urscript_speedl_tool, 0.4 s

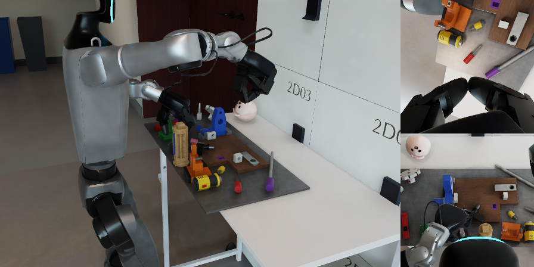R 115 293 859, -18 97 -15, 77 24 59, 0, tips -13 83 122, -12 91 121, -50 44 58. L -71 446 1020, -7 97 -25, 96 0 -26, 39, tips 11 59 125, 13 106 131, 46 41 54. Camera 514, 0 40 92, 100 -1 0

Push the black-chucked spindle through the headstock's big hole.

speedl(in_tool([0.000, 0.000, 0.000, 0.00, 0.00, 0.00]), a=5) # right
rq_move(255) # right
set_thumb([0.000, 0.000, 0.000]) # right
set_index([0.000, 0.000, 0.000]) # right
set_middle([0.000, 0.000, 0.000]) # right
speedl(in_tool([0.000, -0.004, 0.024, 0.00, 0.00, 0.00]), a=5) # left
rq_move(133) # left
set_thumb([0.000, 0.000, 0.000]) # left
set_index([0.000, 0.000, 0.000]) # left
set_middle([0.000, 0.000, 0.000]) # left
